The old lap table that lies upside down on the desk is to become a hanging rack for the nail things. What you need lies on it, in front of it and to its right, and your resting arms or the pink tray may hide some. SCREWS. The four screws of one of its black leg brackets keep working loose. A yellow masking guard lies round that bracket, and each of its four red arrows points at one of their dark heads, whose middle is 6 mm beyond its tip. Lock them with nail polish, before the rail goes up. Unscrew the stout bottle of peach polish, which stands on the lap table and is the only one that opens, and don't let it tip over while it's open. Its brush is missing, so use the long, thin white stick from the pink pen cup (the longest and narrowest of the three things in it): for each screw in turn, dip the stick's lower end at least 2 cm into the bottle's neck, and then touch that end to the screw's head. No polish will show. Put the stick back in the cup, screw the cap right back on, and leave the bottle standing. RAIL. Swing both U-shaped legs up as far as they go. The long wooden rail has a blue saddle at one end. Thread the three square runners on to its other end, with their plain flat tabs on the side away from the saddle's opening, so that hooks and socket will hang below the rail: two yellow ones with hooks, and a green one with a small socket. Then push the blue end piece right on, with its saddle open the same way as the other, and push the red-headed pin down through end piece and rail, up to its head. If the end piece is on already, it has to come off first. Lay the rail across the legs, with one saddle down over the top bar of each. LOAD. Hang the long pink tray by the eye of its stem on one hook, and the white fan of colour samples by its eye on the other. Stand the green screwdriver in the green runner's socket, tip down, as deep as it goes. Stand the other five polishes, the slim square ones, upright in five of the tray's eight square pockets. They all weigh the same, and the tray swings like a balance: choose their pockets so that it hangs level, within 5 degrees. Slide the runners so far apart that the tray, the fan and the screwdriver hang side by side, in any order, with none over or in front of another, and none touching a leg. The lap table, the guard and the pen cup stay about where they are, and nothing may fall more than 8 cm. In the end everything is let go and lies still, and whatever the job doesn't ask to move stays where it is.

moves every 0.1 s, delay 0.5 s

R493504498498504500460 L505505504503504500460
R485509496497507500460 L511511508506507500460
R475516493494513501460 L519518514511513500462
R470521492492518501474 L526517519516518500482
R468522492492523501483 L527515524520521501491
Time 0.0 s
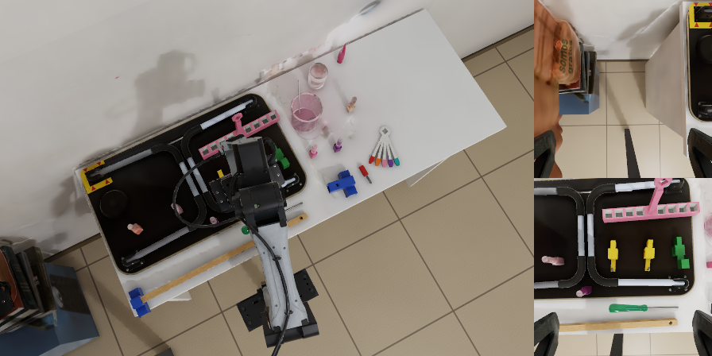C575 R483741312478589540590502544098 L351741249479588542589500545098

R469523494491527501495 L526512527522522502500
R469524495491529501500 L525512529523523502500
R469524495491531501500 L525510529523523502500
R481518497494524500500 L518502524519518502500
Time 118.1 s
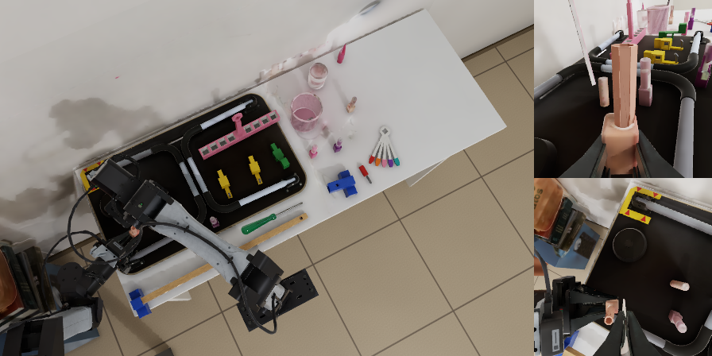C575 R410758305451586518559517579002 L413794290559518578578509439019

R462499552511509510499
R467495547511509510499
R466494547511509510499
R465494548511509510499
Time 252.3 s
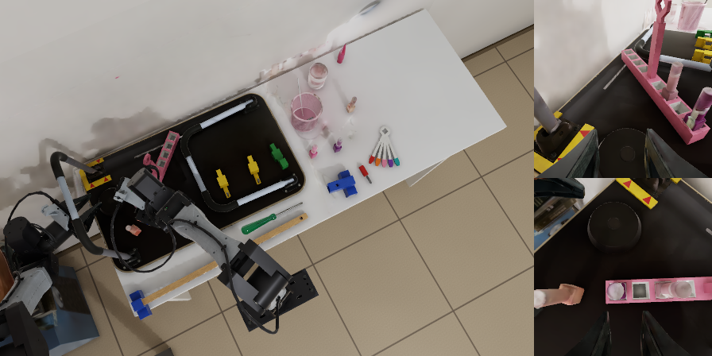C575 R419787308446581520535500594028 L384790311560525576579499438036

R533495506500504501500
R532495505500504501500
R534496505500504501500
R542497508499506501500
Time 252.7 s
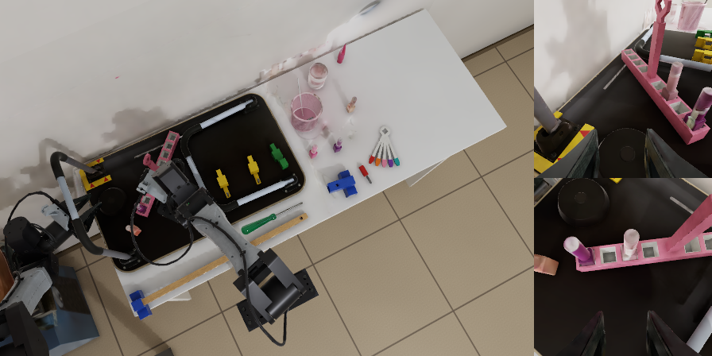C575 R435787313449582525545500589032 L384790311560525576579499438036

R534496506500504501500
R532495504500504501500
R534496504500504502500
R542497507499506502500
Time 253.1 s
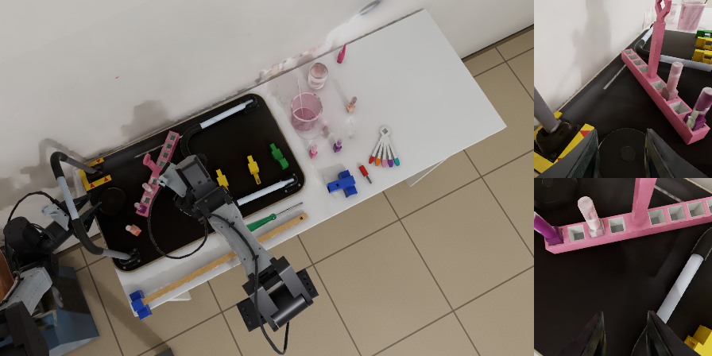C575 R445787316451582529550500586032 L384790311560525576579499438036

R532496504500504501500
R530497503500503501500
R531497503500503502500
R540497506499506502500
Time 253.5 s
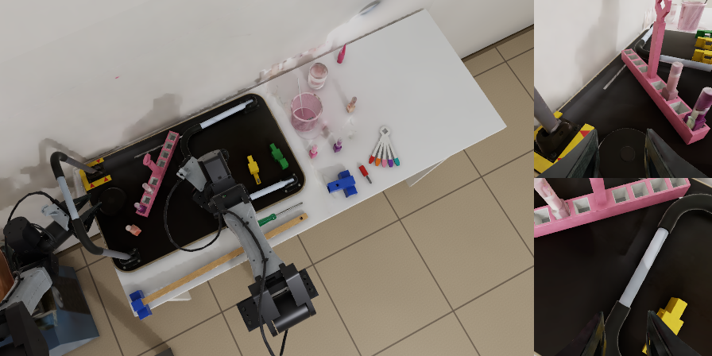C575 R456788320454582533558499582032 L384790311560525576579499438036

R531496503500504502500
R529497502500503501500
R531497503500503502500
R539498506499505502500
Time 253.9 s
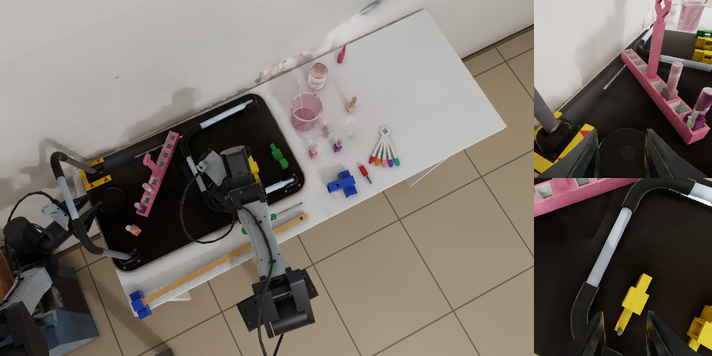C575 R467788324457582537564499577032 L384790311560525576579499438036

R530498504499503502500
R527498505499502502500
R529496508500502502500
R537494512501505502500
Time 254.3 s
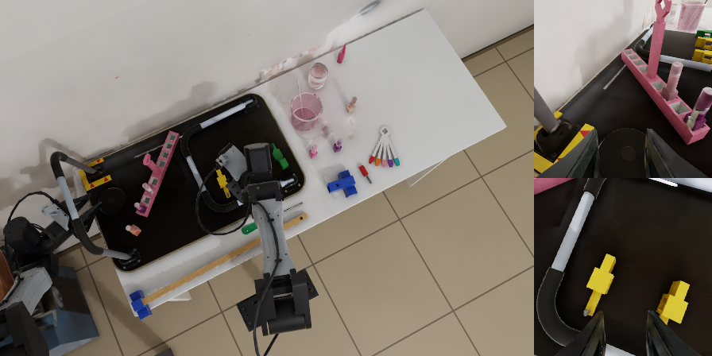C575 R479788328461582541570498571032 L384790311560525576579499438036

R528494509501503502500
R527495508501502502500
R529495509501503502500
R538495512501505502500
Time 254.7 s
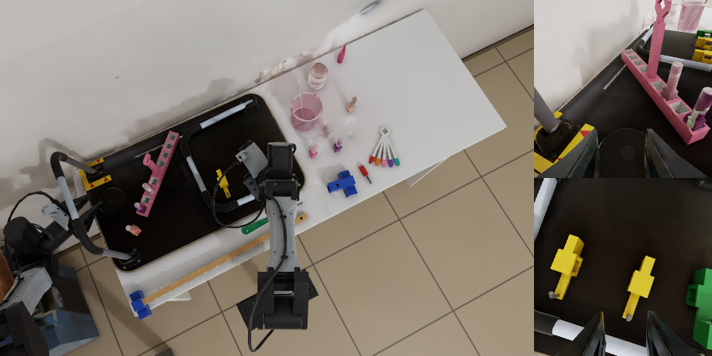C575 R491790330464583543575499566032 L384790311560525576579499438036

R528495509501503502500
R527495508500502502500
R530495509500502503500
R538495512501504503500
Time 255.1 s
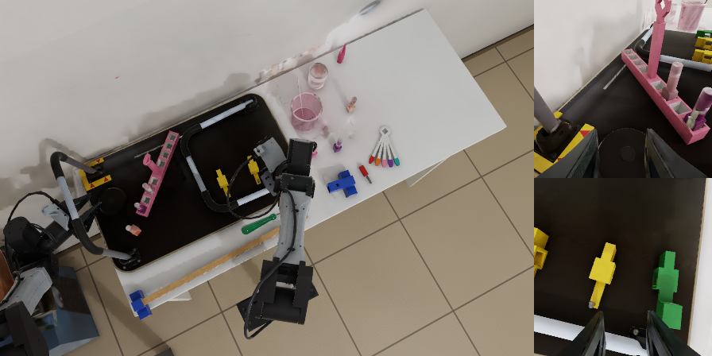C575 R502791334468583546580498560032 L384790311560525576579499438036

R528495507501502503500
R522495505500500503500
R519494505500498503500
R521495506501499503500
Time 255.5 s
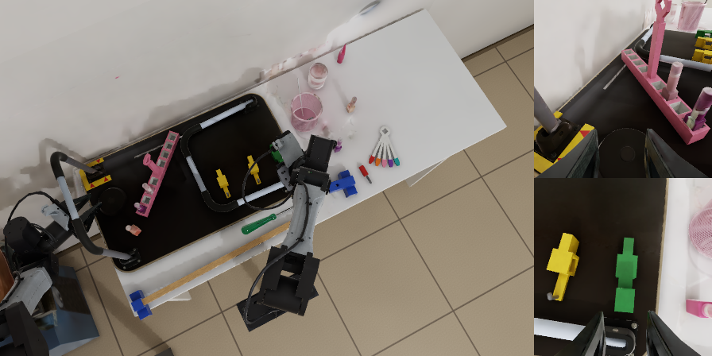C575 R513791338471583548583498555032 L384790311560525576579499438036

R520496504
R514496501500499503500
R507495501500498503500
R506494500500498503500
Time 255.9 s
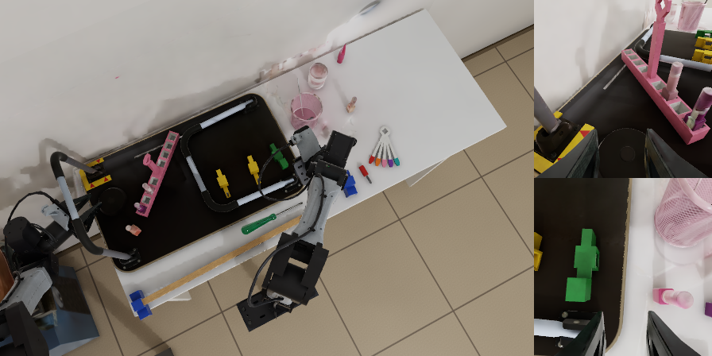C575 R523791341473583549586497552032 L384790311560525576579499438036

R505495500500499504500
R507495500500499504500
R507496500500499504500
R507495500500499503500
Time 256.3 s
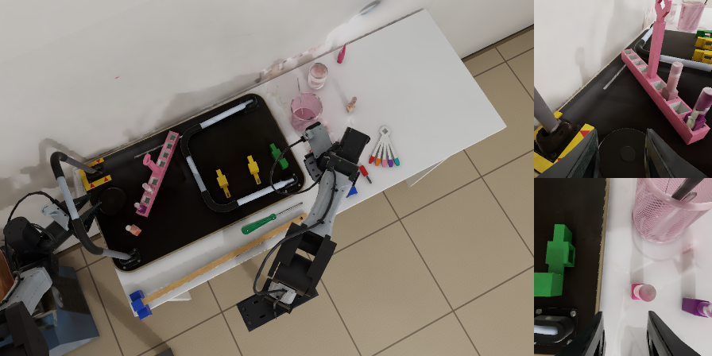C575 R529792343474583550586496551032 L384790311560525576579499438036

R507495500500499503500
R504495499500499503500
R502495498500499504500
R500495497500499504500
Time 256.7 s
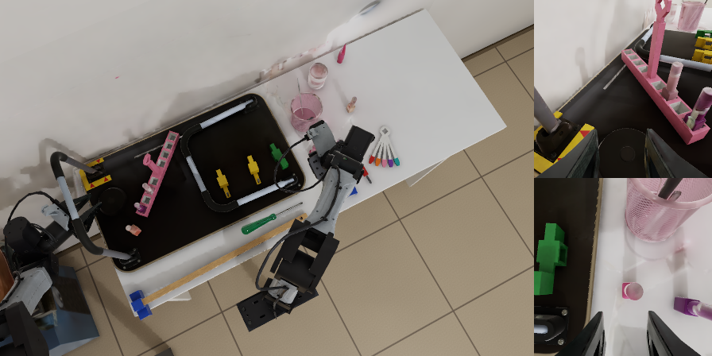C575 R532792344474583549586497551032 L384790311560525576579499438036

R499495497500499504500
R499495498500499504500
R499495498500499504500
R500496498500500503500
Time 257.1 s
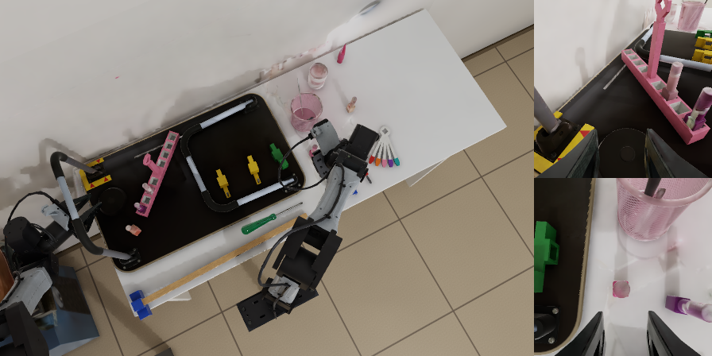C575 R534792345474583549586496551032 L384790311560525576579499438036

R499498498
R498499498
hold
hold
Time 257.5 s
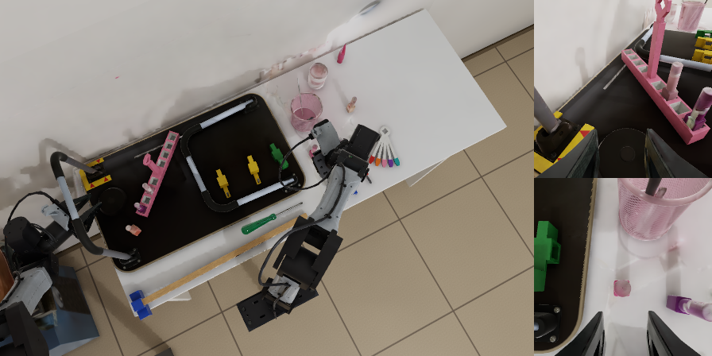C575 R534791345472582550586498551032 L384790311560525576579499438036

hold
hold
R497506505
R494512509501501500500
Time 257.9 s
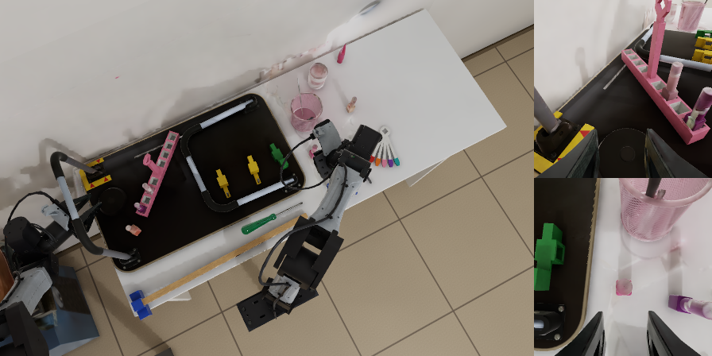C575 R533791344471582549586500551032 L384790311560525576579499438036

R493516512
R493517509
R493517508
R494515507
R494515507
R494516506
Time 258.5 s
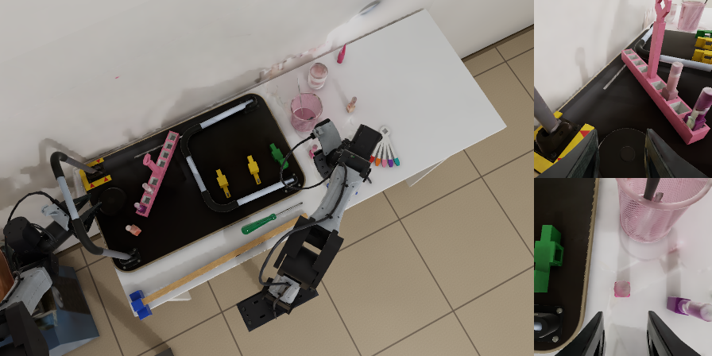C575 R533792346471581550586499551032 L384790311560525576579499438036

R494516506
R495516505
R495516505
R496514503498502499500
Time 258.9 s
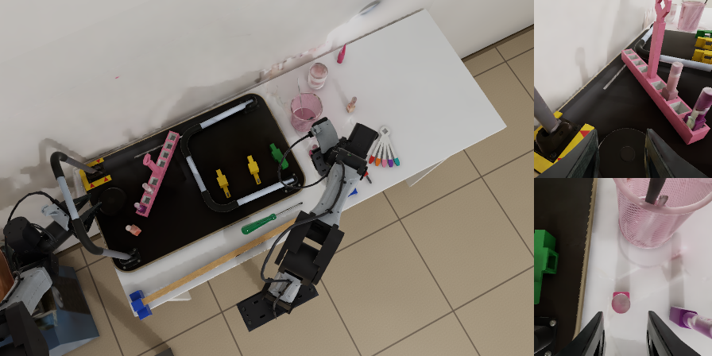C575 R532794348471581551586499551032 L384790311560525576579499438036

R497512502498502499500
R498510500498502499500
R498509500498502499500
R498509499498502499500
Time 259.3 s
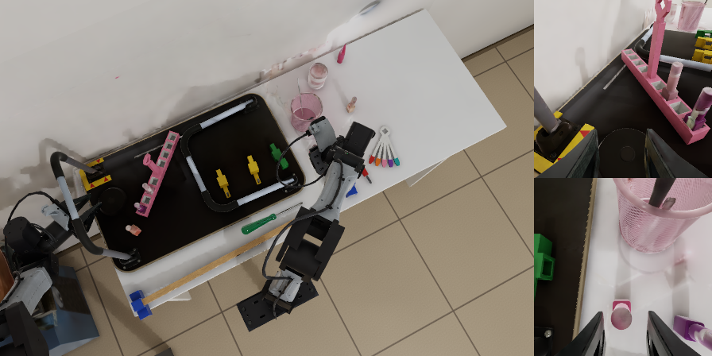C575 R531797350470581551586499552032 L384790311560525576579499438036

R498510499498502499500
R498508499
R500505500
R501502501
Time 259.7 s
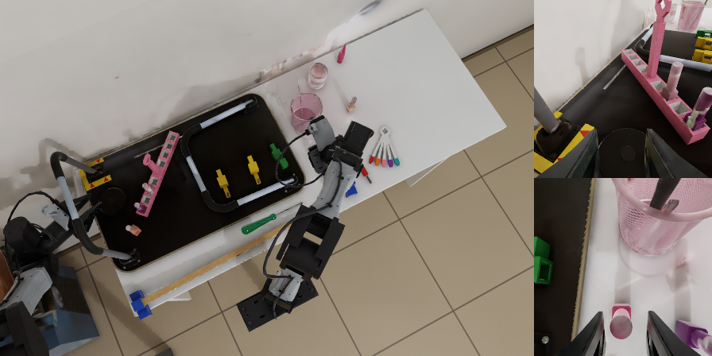C575 R531797350470581551586499551032 L384790311560525576579499438036

hold
hold
hold
hold
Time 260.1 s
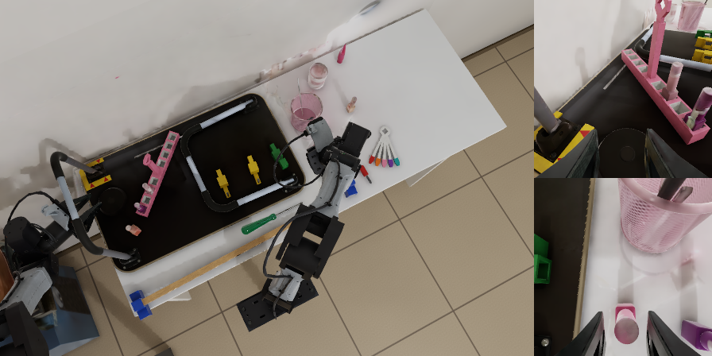C575 R530800350471582550587499550032 L384790311560525576579499438036

R499500499499500500492
R499500499500500500492
R499500499500500500484
R500500499500500500485
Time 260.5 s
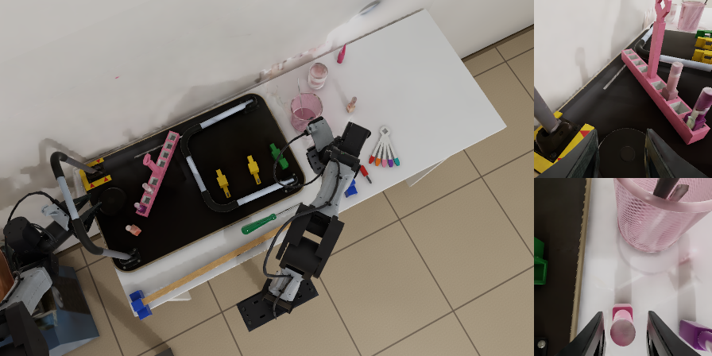C575 R530800350472582551587499550032 L384790311560525576579499438036

R500498500500500500488
R500498501500500500490
R501498501500500500495
R500498501500500500495
R501487501500500500495
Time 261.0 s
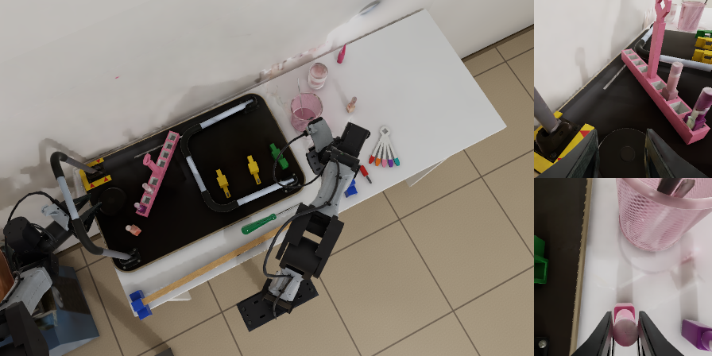C575 R530800350472582550587499550014 L384790311560525576579499438036

R501476501
R501466501
R500459501
R484466499502496499490
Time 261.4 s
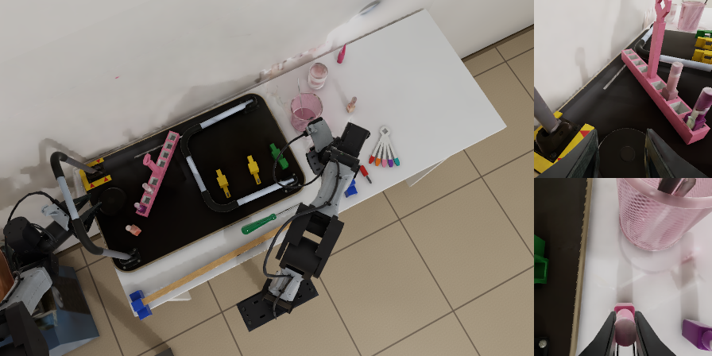C575 R530800350472582550587499550014 L384790311560525576579499438036

R469472498502493499490
R456480498502491500490
R453485498501490500490
R455488497501491500490
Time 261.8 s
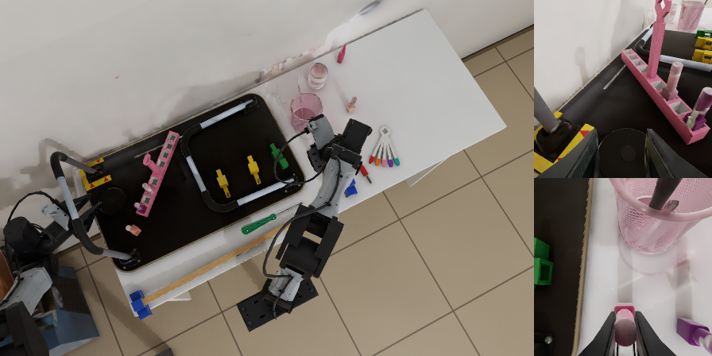C575 R530794351472582549587500550014 L384790311560525576579499438036

R470490497501494500490
R470489497502494500490
R468488498502493499490
R460488498502491499490
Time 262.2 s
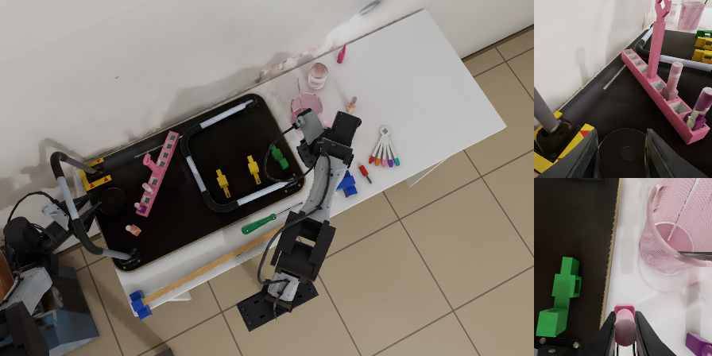C575 R518790351467582547582500558014 L384790311560525576579499438036

R467488498502493500490
R469487499503493500490
R469485500503493500490
R462484501503492500490
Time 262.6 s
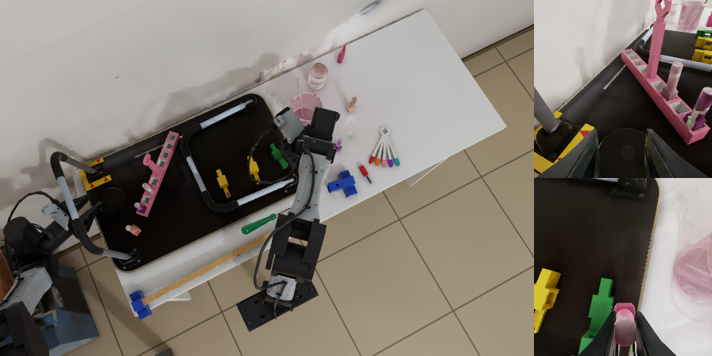C575 R507790351463583543576500565014 L384790311560525576579499438036

R468484502503493500490
R469483504504493500490
R469485504503493500490
R462487504503492500490
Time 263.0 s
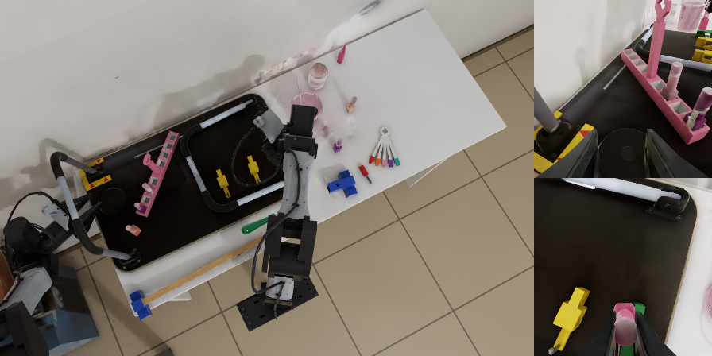C575 R493790351459583538568501573014 L384790311560525576579499438036

R468490503502493500490
R468494503501493500490
R468495504500494500490
R462494505500492500490
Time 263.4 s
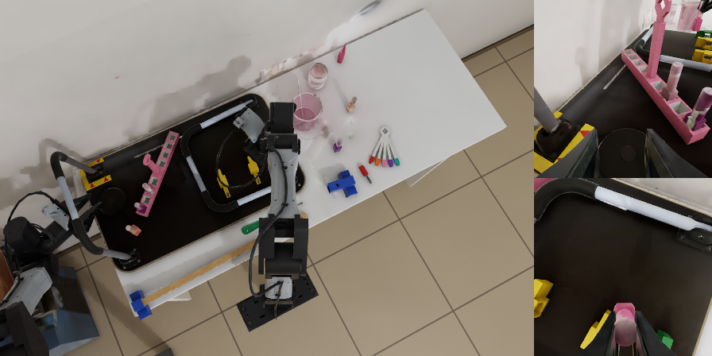C575 R484787351456582535562500578014 L384790311560525576579499438036

R468494503501493500490
R469494502501494500490
R468494502500494500490
R461493505500492500490
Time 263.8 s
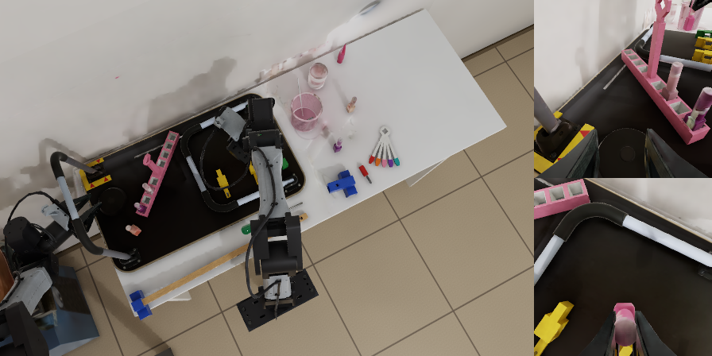C575 R472785351453582532554499584014 L384790311560525576579499438036

R470494504501494500490
R471496502500494500490
R470496501500494500490
R467494504500494500490
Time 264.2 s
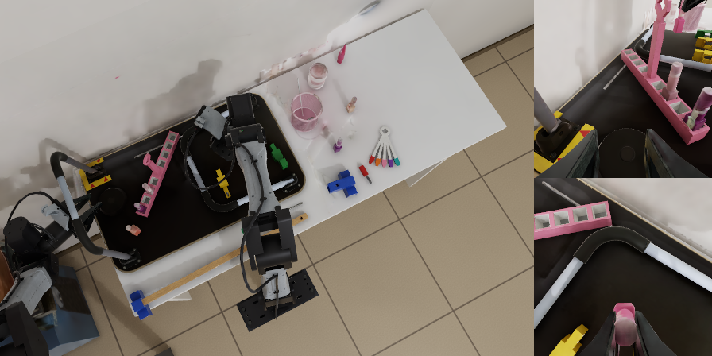C575 R460784352450582528547499588014 L384790311560525576579499438036

R460494502500494500490
R460494501500495500490
R472496502
R475497502
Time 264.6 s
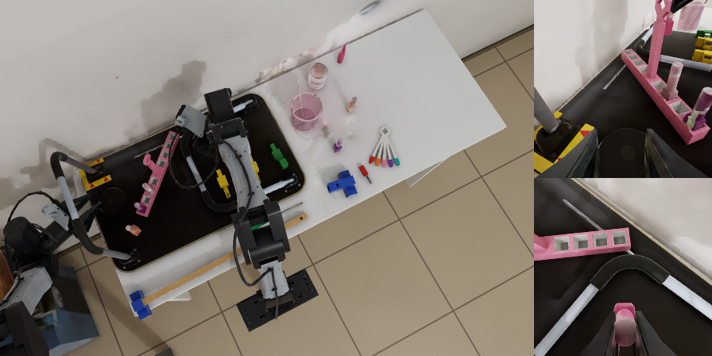C575 R449783352448582523539499592014 L384790311560525576579499438036

R476497503499500500490
R481496504
R482496503
R486497501
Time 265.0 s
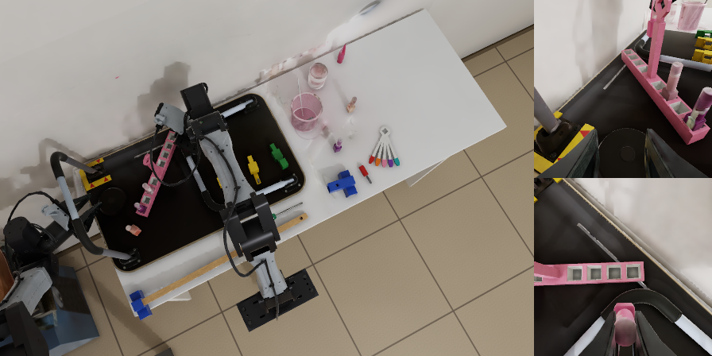C575 R435782353446582520532498595014 L384790311560525576579499438036

R490504504
R494510504
R498514504
R500512505
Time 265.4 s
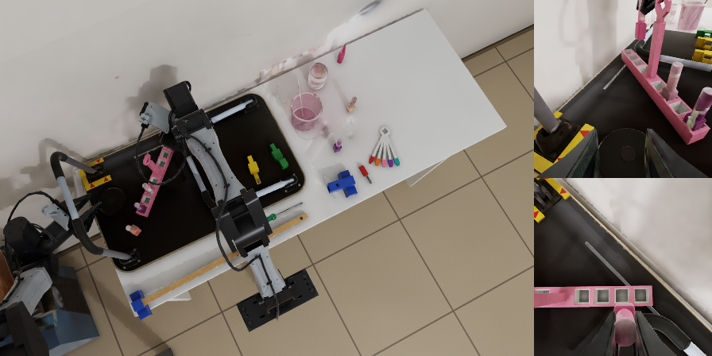C575 R428782353446582518531499595014 L384790311560525576579499438036

R499511505
R499510506
R499511505
R499512505
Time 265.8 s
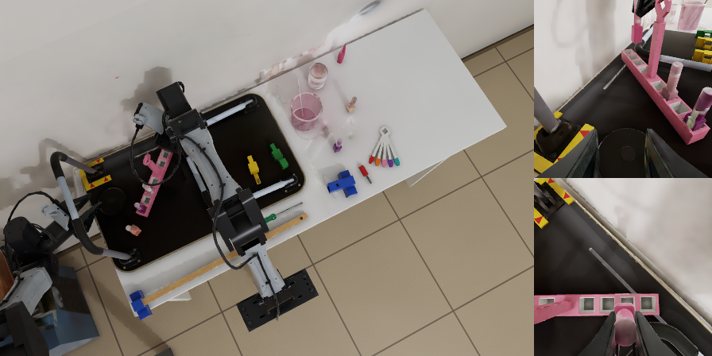C575 R426783352446582518531500595014 L384790311560525576579499438036

R499512505
R499510506
R499508505
R499505505
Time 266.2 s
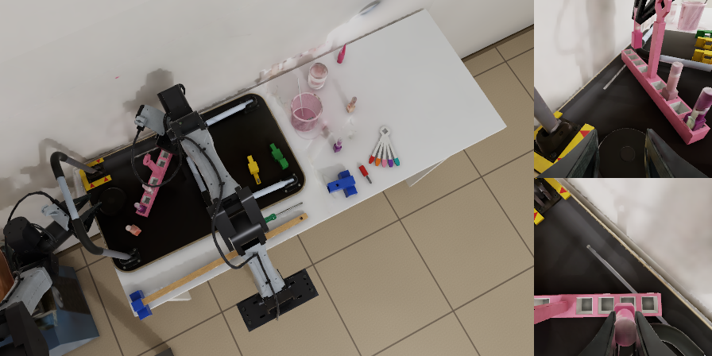C575 R426786352446583518531500595014 L384790311560525576579499438036

R499503505
R499503504
R500503504
R500503504
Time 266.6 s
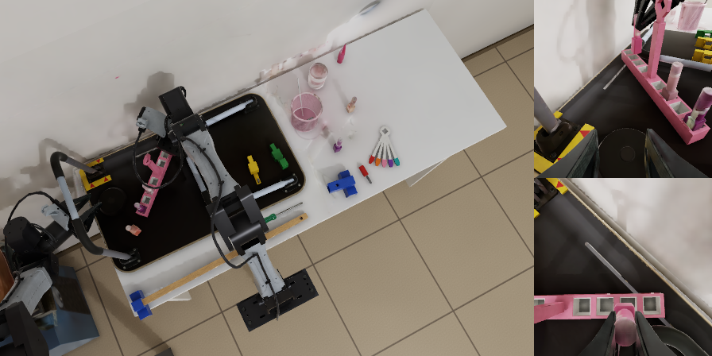C575 R426789352446583518531500595014 L384790311560525576579499438036

R500503503
R500503502
R501501502
hold
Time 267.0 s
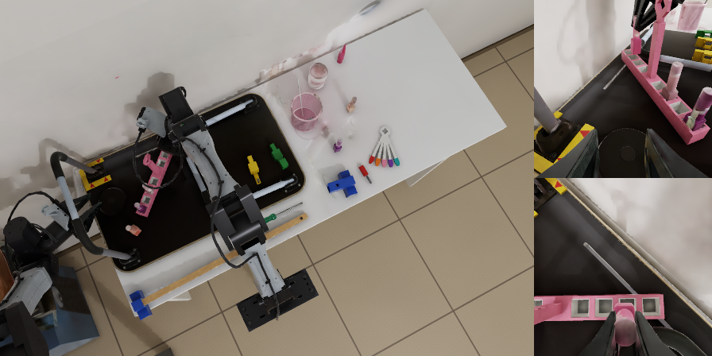C575 R426789353446582518531500595014 L384790311560525576579499438036

hold
hold
R501501501
R501502502
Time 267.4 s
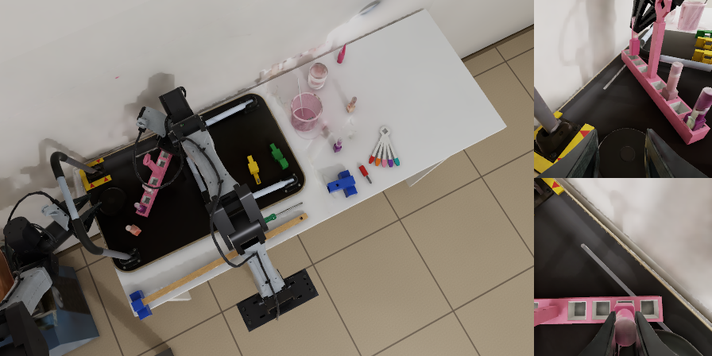C575 R425790353446582519531499595014 L384790311560525576579499438036

R502504502498500500490
R502505502
R502504502
R502501502
R501500501
R501501501
R501503501
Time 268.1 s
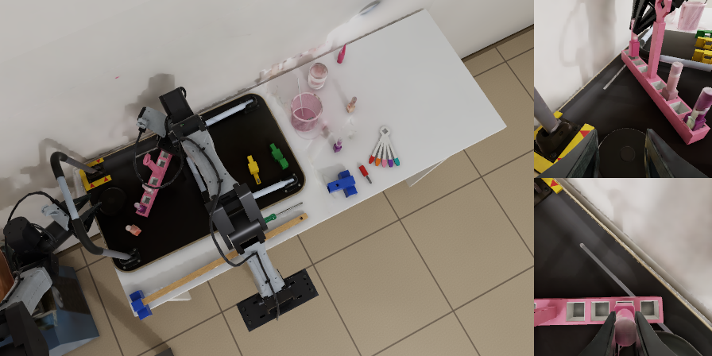C575 R425792353446583518531500595014 L384790311560525576579499438036

R501505501
R502504501
R502502501
hold
hold
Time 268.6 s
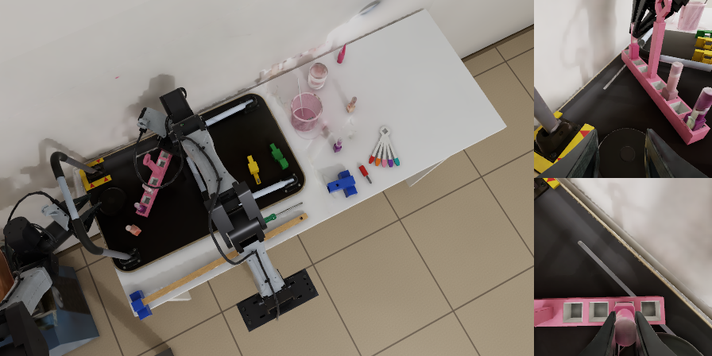C575 R425792354446583518532500595014 L384790311560525576579499438036

hold
hold
hold
hold
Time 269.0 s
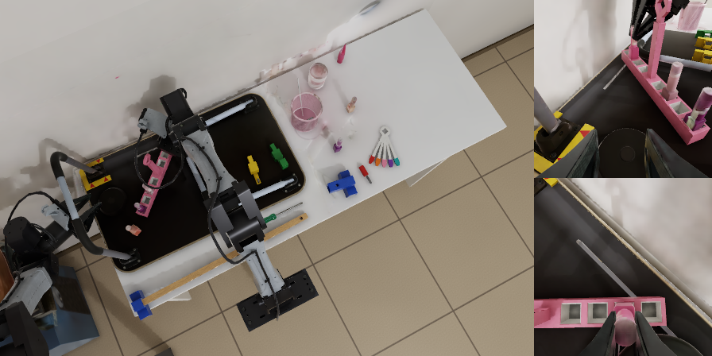C575 R426794354447583518532500595014 L384790311560525576579499438036

hold
hold
hold
hold
R500503500
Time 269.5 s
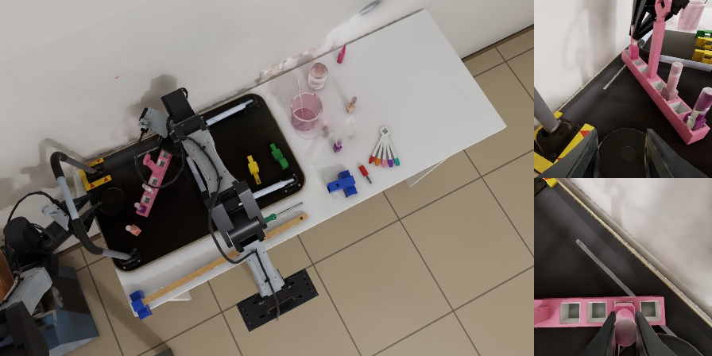C575 R426794354446582517532501595014 L384790311560525576579499438036

R500505499
R500507500
R499508500
R499506500500500500514
R499504500500500500511
R499502500500500500509
hold
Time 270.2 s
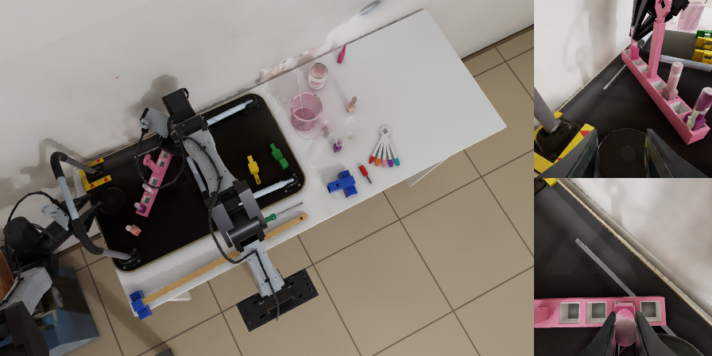C575 R426795354446582517532501595014 L384790311560525576579499438036

hold
R499502500
R505494498
R510486497
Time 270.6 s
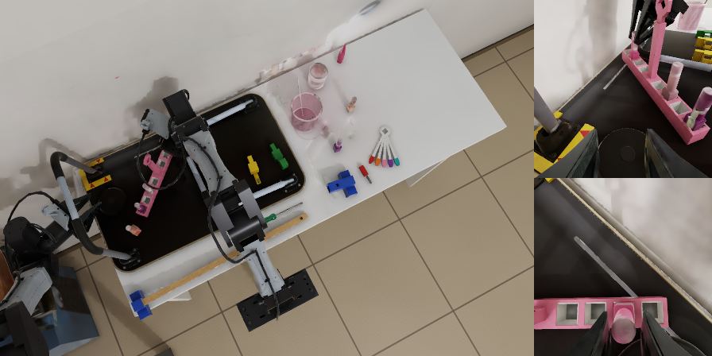C575 R426796354446582517532501595025 L384790311560525576579499438036

R515478495
R518471493
R521463492502500500500
R524458492503501501500
R532463492503504501508
R540473492502507501508
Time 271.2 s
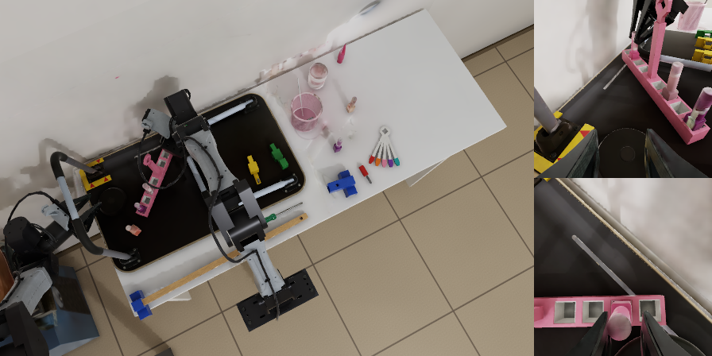C575 R429796354447583516533502594025 L384790311560525576579499438036

R543482492501508500500
R543486494502508501500
R541485497503509501500
R541484498505509501500
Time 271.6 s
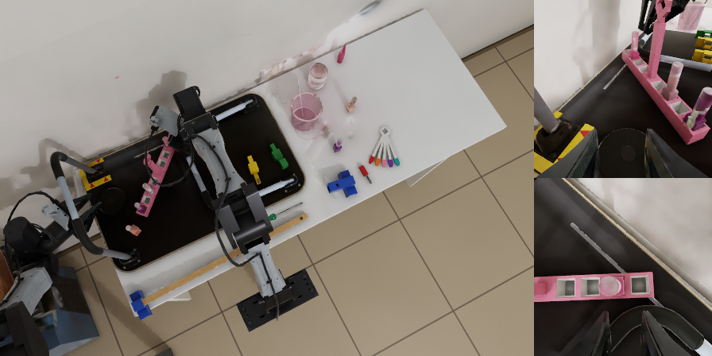C575 R437789354448583519536501593030 L384790311560525576579499438036

R526481500505506502500
R527482501506506502500
R530483501506507501500
R539486499505509501500
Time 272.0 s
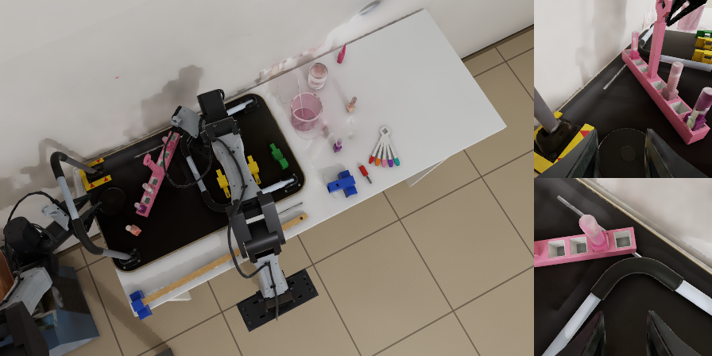C575 R453790351451584522547504588032 L384790311560525576579499438036

R529484500505506501500
R529483501505506501500
R530485500505506501500
R538487497505508500500
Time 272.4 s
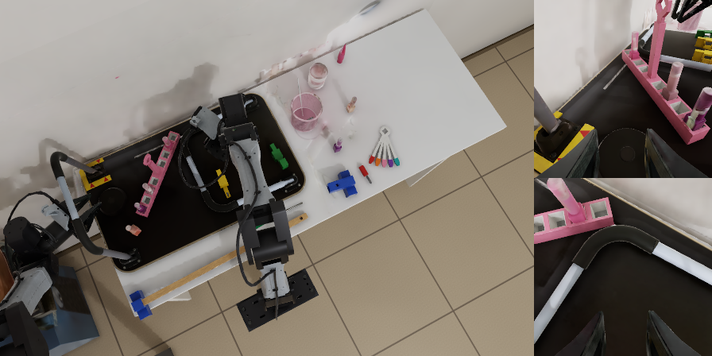C575 R462790351453584526553503585032 L384790311560525576579499438036

R529486499505506500500
R528485500505506500500
R530485500505506500500
R538487498505508500500
